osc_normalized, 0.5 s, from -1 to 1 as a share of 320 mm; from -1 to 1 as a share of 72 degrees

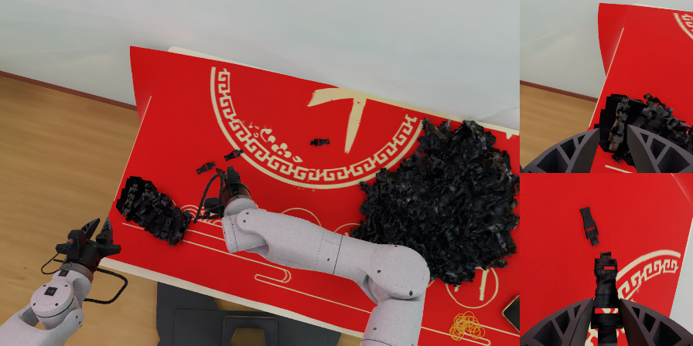R 493 43 136, 59 22 -77, 76 15 63, 22. L 367 362 166, 76 -3 -64, 2 -100 7, 31. Camera 251 -34 1255, 23 1 -97, 3 -100 0

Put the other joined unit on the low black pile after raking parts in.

[-0.205, 0.387, -0.039, 0.425, 0.113, -0.315, 1.00, -0.003, 0.011, 0.006, 0.000, 0.002, 0.004, 0.24]
